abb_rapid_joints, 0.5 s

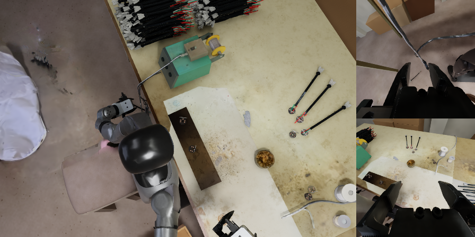R joints 66 -79 -127 -13 76 84 57, 169 -274 259, 74 32 -59, 38 -93 -2, 81. L joints 23 12 73 57 20 -60 -50, -1 354 -162, 75 21 -62, -1 -94 -33, 36. Camera 14 -166 1153, 11 27 -96, 93 -38 0
T_ROB_R: MoveAbsJ [66.0,-78.9,-127.5,-13.3,75.8,84.4,57.4], vmax, fine, tool0;
T_ROB_R: g_MoveTo 81.4;
T_ROB_L: MoveAbsJ [22.8,11.6,73.2,56.6,19.9,-59.6,-50.1], vmax, fine, tool0;
T_ROB_L: g_MoveTo 36.3;

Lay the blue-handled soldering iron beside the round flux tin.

T_ROB_L: MoveAbsJ [23.6,11.4,72.5,55.3,20.1,-59.5,-50.3], vmax, fine, tool0;
T_ROB_L: g_MoveTo 35.9;
